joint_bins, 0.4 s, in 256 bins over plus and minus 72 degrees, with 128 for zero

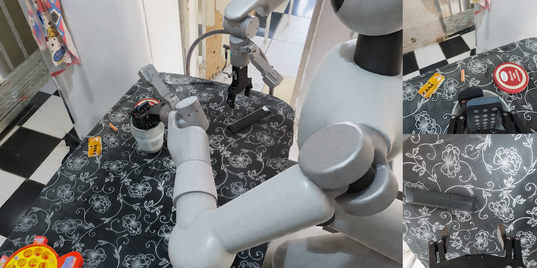R joints 117 48 -133 -114 8 -16 63, 317 -184 161, -10 3 -99, 29 96 0, 70. L joints -49 25 73 -94 -77 22 48, 561 -1 159, 81 -27 -53, -31 -95 1, 39. Camera 68 611 916, 29 -60 -75, -90 -43 -1

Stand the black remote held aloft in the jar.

128 128 128 128 128 128 128 255 128 128 128 128 128 128 128 0
